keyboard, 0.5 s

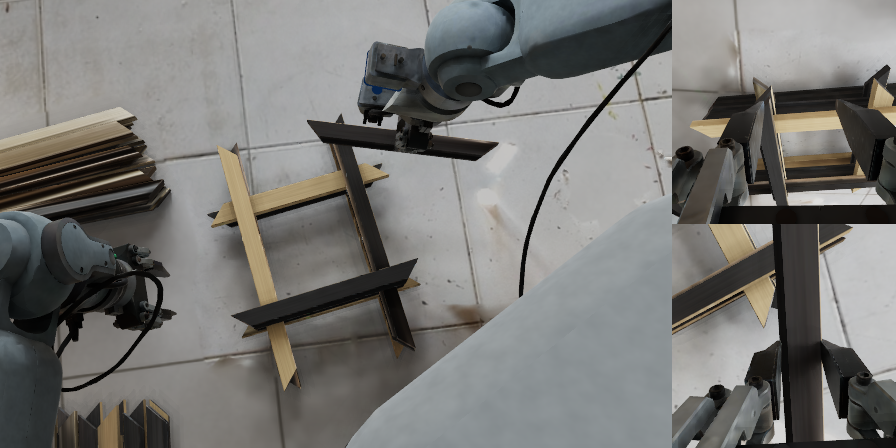R 86 1069 377, -17 99 2, 13 0 99, 26. L -207 1015 158, 25 97 6, -22 0 98, 47. Camera 1188, 0 97 24, 100 0 0

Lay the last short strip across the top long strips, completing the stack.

R> a104 f2 s43 q18 x26 L> a49 s2 e1 z2
